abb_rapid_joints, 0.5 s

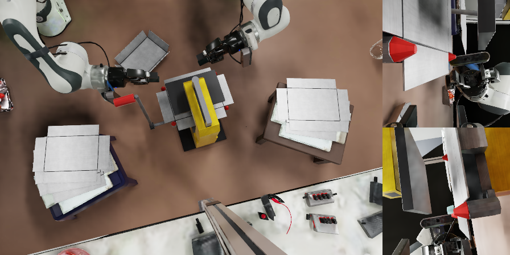R joints 17 21 8 -134 124 110 -63, 477 -86 209, 22 98 -3, -16 0 -99, 51. L joints -17 15 -12 -140 -122 117 72, 437 95 188, 20 -97 -17, -1 -17 99, 42. Camera 872 -43 1078, -20 5 -98, 23 97 0
T_ROB_R: MoveAbsJ [17.1,20.7,8.0,-133.7,123.7,109.6,-63.3], vmax, fine, tool0;
T_ROB_R: g_MoveTo 51.3;
T_ROB_L: MoveAbsJ [-16.6,15.1,-11.7,-139.6,-122.0,117.4,72.3], vmax, fine, tool0;
T_ROB_L: g_MoveTo 42.4;

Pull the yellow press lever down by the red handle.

T_ROB_R: MoveAbsJ [10.6,-0.2,3.0,-135.3,102.4,114.8,-18.6], vmax, fine, tool0;
T_ROB_R: g_MoveTo 51.6;
T_ROB_L: MoveAbsJ [-14.6,11.8,-6.8,-121.1,-61.1,120.0,19.2], vmax, fine, tool0;
T_ROB_L: g_MoveTo 23.6;
